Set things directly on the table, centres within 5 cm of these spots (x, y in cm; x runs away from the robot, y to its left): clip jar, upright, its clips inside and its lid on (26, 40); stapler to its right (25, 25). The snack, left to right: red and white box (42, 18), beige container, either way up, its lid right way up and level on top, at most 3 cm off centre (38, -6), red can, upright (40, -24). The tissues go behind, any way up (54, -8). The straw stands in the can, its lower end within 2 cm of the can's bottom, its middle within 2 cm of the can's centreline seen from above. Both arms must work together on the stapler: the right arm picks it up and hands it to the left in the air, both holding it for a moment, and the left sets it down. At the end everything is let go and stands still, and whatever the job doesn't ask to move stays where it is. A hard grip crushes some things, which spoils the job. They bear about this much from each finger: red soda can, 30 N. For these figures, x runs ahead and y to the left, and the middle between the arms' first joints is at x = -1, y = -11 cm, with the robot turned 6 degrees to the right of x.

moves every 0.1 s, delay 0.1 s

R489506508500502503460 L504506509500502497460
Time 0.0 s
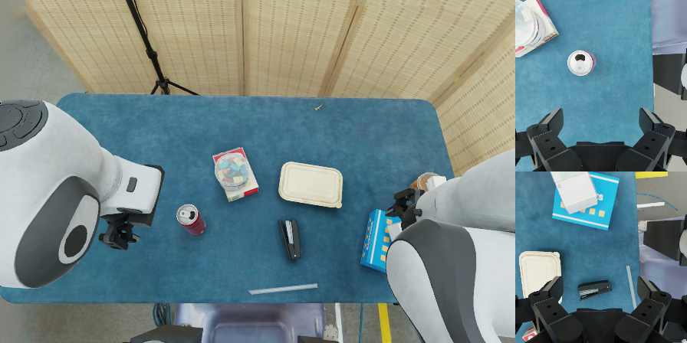C566 R568639276499600501486501401085e555555158 L444640289500600501488501401085e431555171

R478513516501504506460 L508512517499504495460
R475515518501504506460 L509514519499504494461
R469521521500505507469 L513519524497505492471
R465524524499506508478 L515522528496506490481
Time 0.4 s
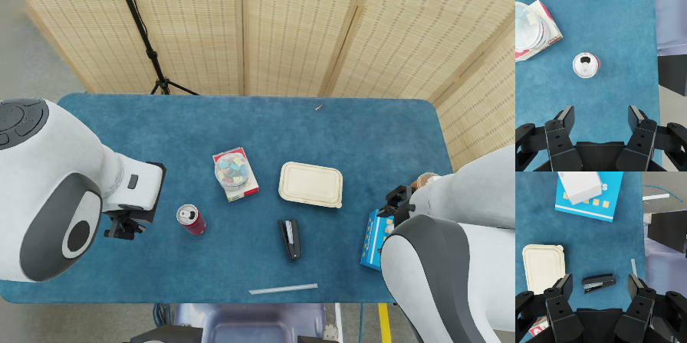C566 R564641280495600503484502401060e556554160 L445642292502600502487503401056e430554174

R461527527499507509486 L516523532496507489490
R469522521499506507495 L513519527497506492500
R469522522499506507500 L513520528496506492500
R468521524500507508500 L515520530496507491500
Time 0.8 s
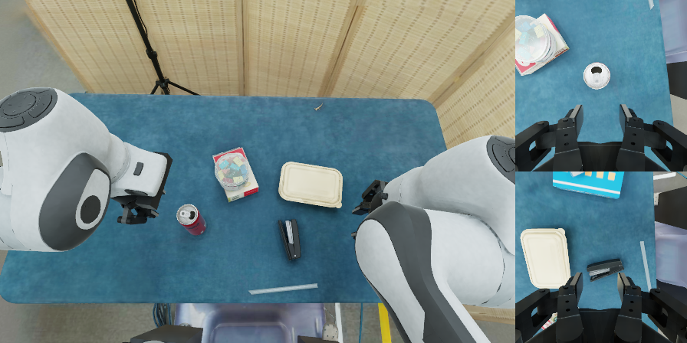C566 R555647286488599504480502402041e558551167 L448647298510599500482502402042e430550184

R463522528500508509500 L517522533496508490500
R470519523500506507500 L513519528497506492500
R468520524500506507500 L513521530497506492500
R467521526500507508500 L514522531497506491500
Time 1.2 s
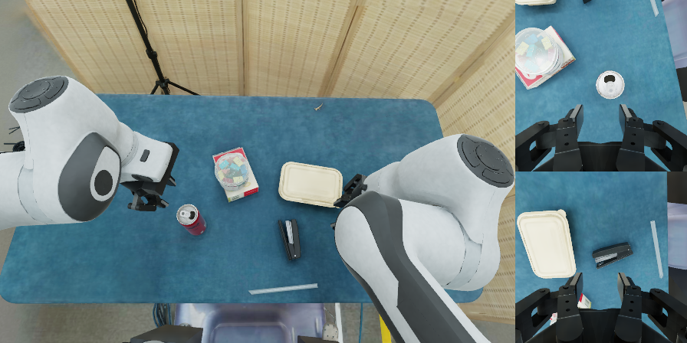C566 R546652292480598507475502403041e559549175 L452652305518598497476501403041e430548196

R463523529500508509500 L515524534496507490500
R469520524500506507500 L512521529497506492500
R468522525500506507500 L512522531496506492500
R466523526500507508500 L513523532496507491500
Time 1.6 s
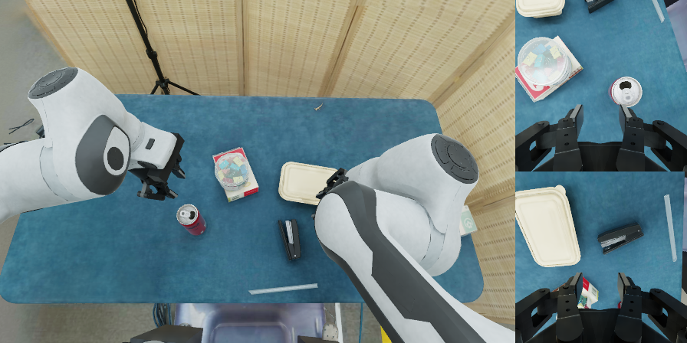C566 R537657298473596510470502405041e559547184 L455657312525596494472501404041e432547208

R463524529501507509500 L515524535496508490500
R470521524500505507500 L512521529497506492500
R469522525500505507500 L513522529496507492500
R468523527501505508500 L514522529495507492500
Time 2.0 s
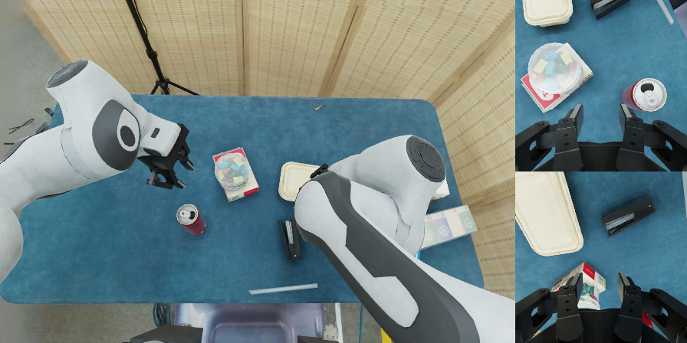C566 R528662304467593514464501407041e558547193 L459662320532594491467502406041e435548220

R464525530503505508500 L516523531494508490500
R471522525502503506500 L512519527495507492500
R470524526502503506500 L512521529495507492500
R468524528503504507500 L513522530494507491500
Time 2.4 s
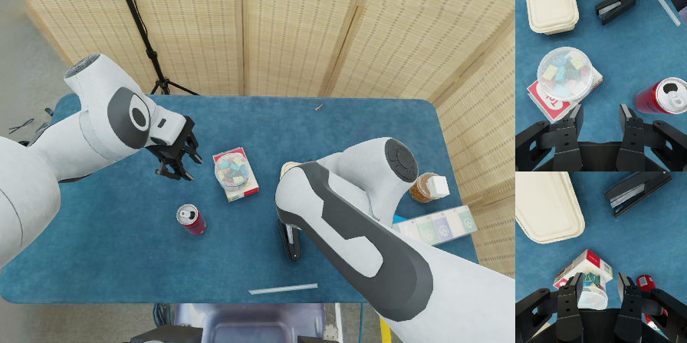C566 R519667311461590518459500409041e556547203 L463667327538591486462501408041e438551232

R466525530503504508500 L514522531494507490500
R471523525503503506500 L511520527495506492500
R474523524502503505500 L509520526495506492500
R478520522502503504500 L509517522496506493500
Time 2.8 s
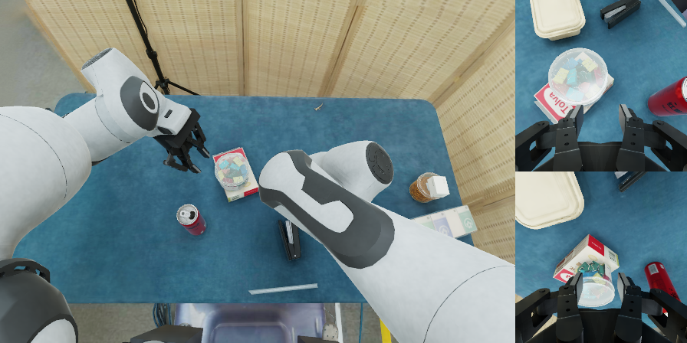C566 R511671317455587522455499411041e553549212 L466671334543588480457501410041e441555243

R480518520503502504500 L509514520496505493500
R482516518503502503500 L508512518496504493500
R484514516502502503500 L508511515497504494500
R487513513 L506510513497504494500
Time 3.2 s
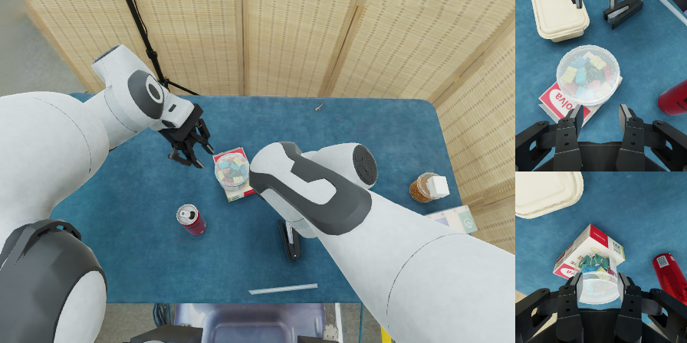C566 R505675321452584525452499412041e551551219 L468675339545586476454500411041e442560251

R489511512502501502500 L506509511497503494500
R490511511 L506507510497503494500
R490511510 L506507509498503495500
R490511510502501501500 L505507509498503495500
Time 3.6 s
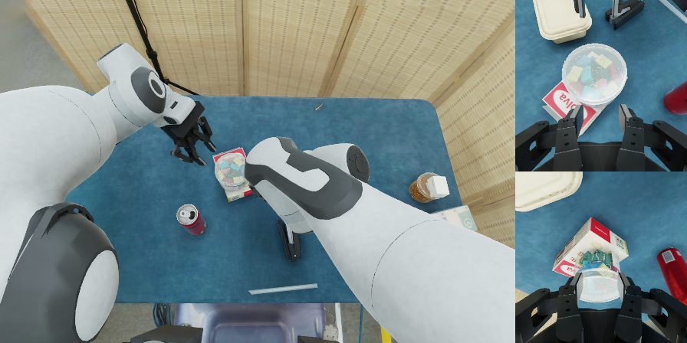C566 R503676324451583526451499413041e550552222 L469677341547585474452500412041e442562255

R492510508 L505506507498502495500
R494509507 L504505505498502496500
R497508505 L503504503498501496500
R498506504 L503503502498501496500
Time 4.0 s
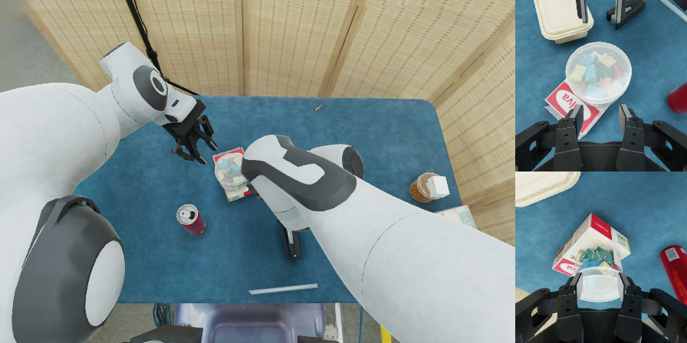C566 R501678325450582527450499413041e549553224 L469678343547584473451500413041e443564257

R498506504 L503502501499501496500
R498506503 L503502501499501496500
R498505503 L502502502499501497500
R498504502 L501502501
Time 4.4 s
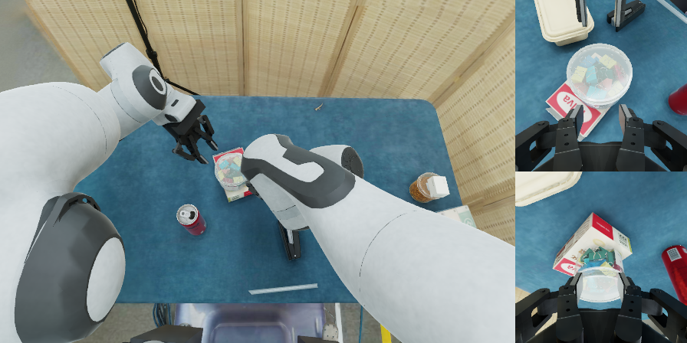C566 R501678326450582528450499413041e549554225 L470678343549583473451500413041e442565257

R499502501 L501502501
hold
hold
hold
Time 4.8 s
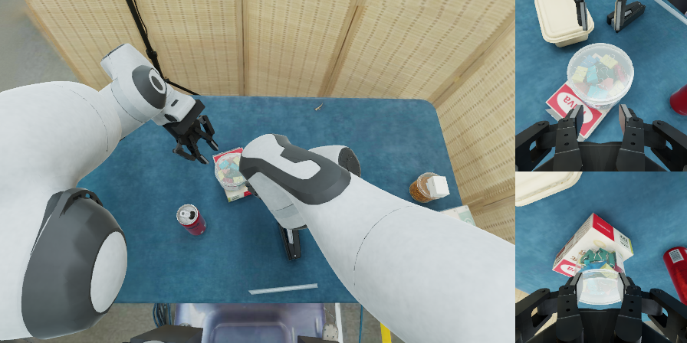C566 R500679326450582528450500413041e548554226 L470679343550582472450500413041e442566259

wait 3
R501513500 L499513500
R502527500 L499527500
R502541500 L499541501
R502551502 L499551502
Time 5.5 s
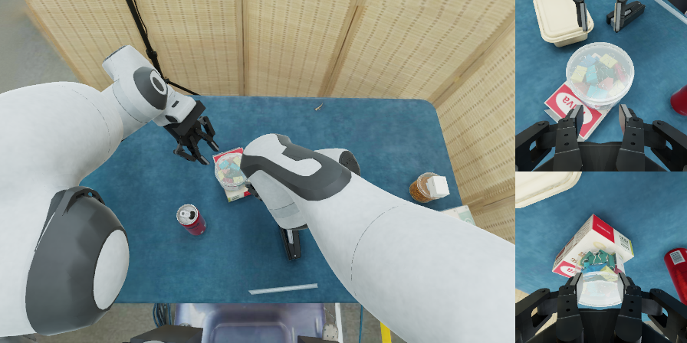C566 R501682326450582529450500413041e548555228 L470681343550581471450500413041e442567260

R501546504 L499547503
R500537506 L500539503
R497522510 L503523502
R493510512 L507511502
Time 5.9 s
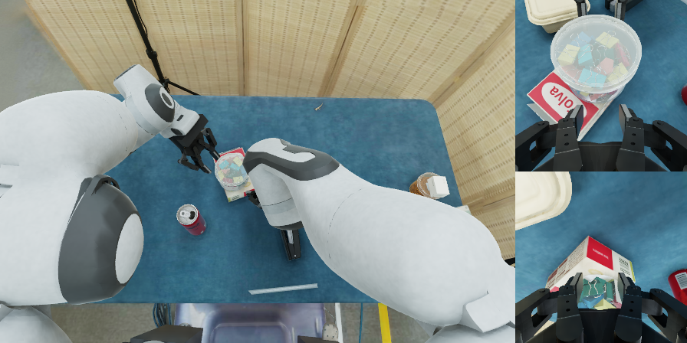C566 R501695325451582528450499413041e546560236 L470694342550581470450499413041e443571265

R489502513 L510502500503499501500
R487498513 L512499498503499501500
R485498513 L514499495503499501500
R483500513 L516499491502499502500
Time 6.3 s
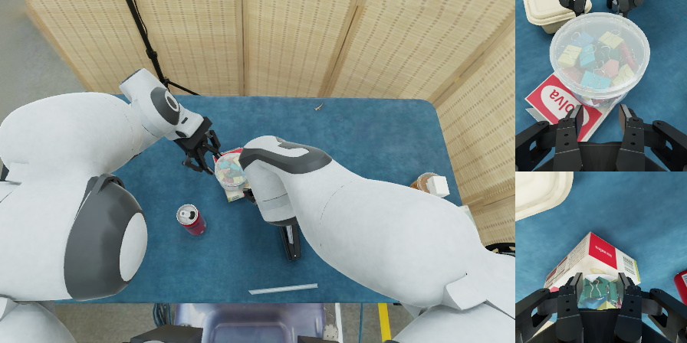C566 R498696327450582528451500413041e545562239 L473695342551581470450500414041e444572266

R484501512 L515499489502499502500
R480501511 L518498487
R481499510 L518497487
R481496509 L518495487
